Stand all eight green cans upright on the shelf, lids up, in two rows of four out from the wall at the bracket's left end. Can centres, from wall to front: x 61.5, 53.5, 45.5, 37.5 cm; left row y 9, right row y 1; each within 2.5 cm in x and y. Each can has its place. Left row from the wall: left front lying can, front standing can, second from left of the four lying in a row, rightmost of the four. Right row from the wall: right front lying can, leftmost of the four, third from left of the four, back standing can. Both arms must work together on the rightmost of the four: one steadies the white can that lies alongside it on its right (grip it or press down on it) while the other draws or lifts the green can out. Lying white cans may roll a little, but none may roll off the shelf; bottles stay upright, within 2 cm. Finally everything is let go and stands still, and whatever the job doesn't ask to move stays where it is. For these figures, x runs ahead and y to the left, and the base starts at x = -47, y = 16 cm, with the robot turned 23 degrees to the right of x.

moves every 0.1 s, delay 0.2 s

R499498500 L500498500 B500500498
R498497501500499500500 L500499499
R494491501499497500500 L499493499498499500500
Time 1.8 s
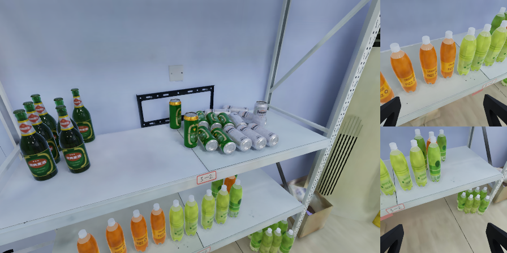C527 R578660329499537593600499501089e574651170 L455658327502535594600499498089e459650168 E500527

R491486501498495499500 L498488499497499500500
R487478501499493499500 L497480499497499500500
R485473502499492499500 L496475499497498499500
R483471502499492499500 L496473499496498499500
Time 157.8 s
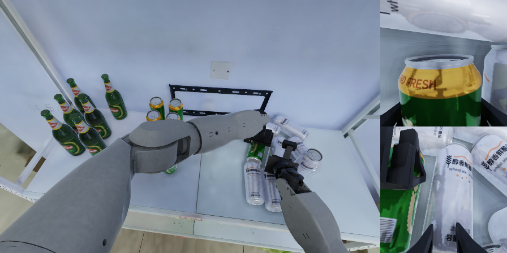C552 R591679343525565572594501467024e596652197 L582690369533593513587475458067e478605306 E508552

R501508495 L498461508
R501508496 L498461508
R501508495 L500472507
R501508495 L502482506
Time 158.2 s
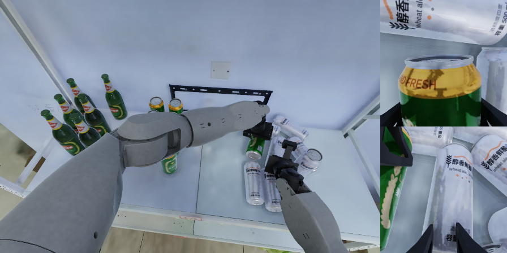C552 R591679343525565572594501467024e596652197 L580680371533593513587475458067e473602309 E508552

R501507495 L504488504
R501507496 L505490501
R501508495 L505490501
R501508495 L505490501
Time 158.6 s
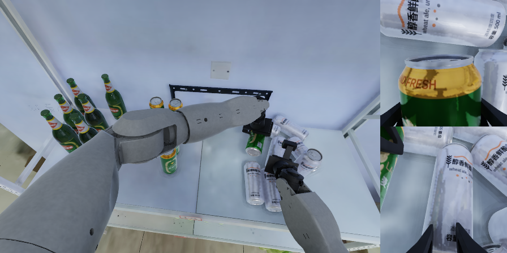C552 R591679343525565572594501467024e596652197 L579676373533593513587475458067e471601310 E508552

R501507496 L504491502
R500508495 L503492503
R500508495 L502494502
R501507496 L501497501
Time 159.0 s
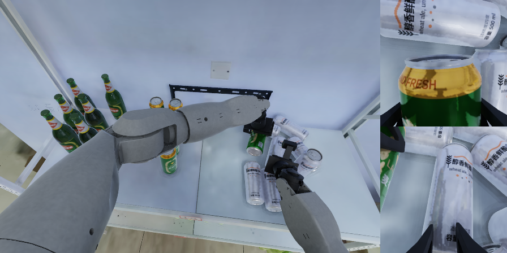C552 R591679343525565572594501467024e596652197 L579675372534593513587474458067e471600310 E508552

R501507495
R501508495
R500508495
R501508495 L487493495503499500490
R501508495 L474487491505499499490
R501507496 L465485488506499498490
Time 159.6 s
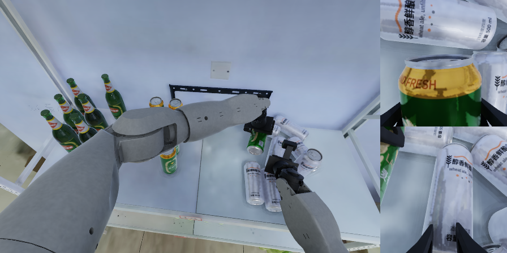C552 R591679343525565572594501467024e596652197 L580674372535593514587474458067e469600310 E508552

R501507495 L455489495506497499490
R501508495 L455490495507496499490
R501508495 L459488492507497499490
R501508495 L462487489507498499490
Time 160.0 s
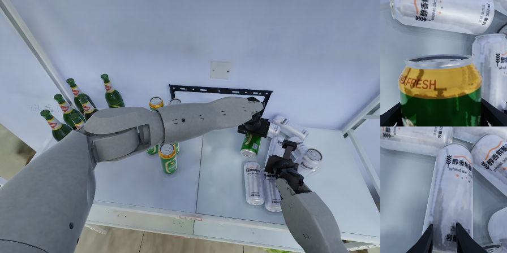C552 R591679343525565572594501467024e596652197 L569668368537591521586475456067e453600311 E508552

R501508495 L465486488507499498490
R501508495 L464487488507498498490
R501508495 L461488489507498499490
R501507495 L460489489507498499490
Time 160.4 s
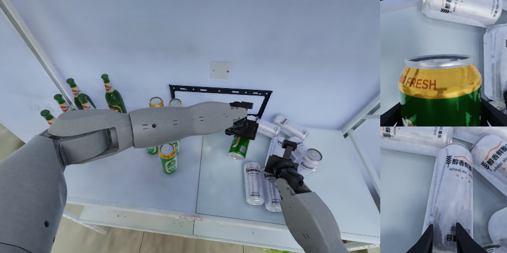C552 R591679343525565572594501467024e596652197 L557663363539587530587477456067e435599308 E508552

R501508495 L460489489508497499490
R501508495 L461489488508497499490
R501507495 L462489486507498499490
R500503494 L462490486507498499490
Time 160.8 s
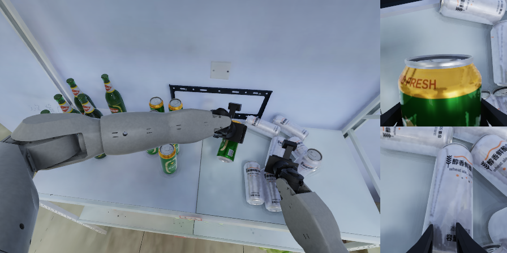C552 R591679343525565572594501467024e596652197 L543658358540583539587479455067e420597304 E508552

R500498493 L462489486508497499490
R499485489 L462489486508497499490
R496473486 L463490484508497498490
R494469479 L462491484509497498490
